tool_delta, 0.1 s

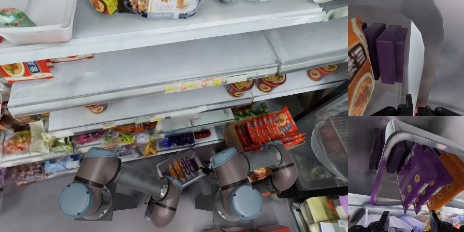R 269 1607 293, -68 65 35, -62 -25 -74, 65. L -61 1742 193, -23 82 53, -87 7 -49, 5. Camera 1934, 2 91 41, 100 -2 0

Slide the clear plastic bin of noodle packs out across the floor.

R512503506498501500501 L517513485496499494495
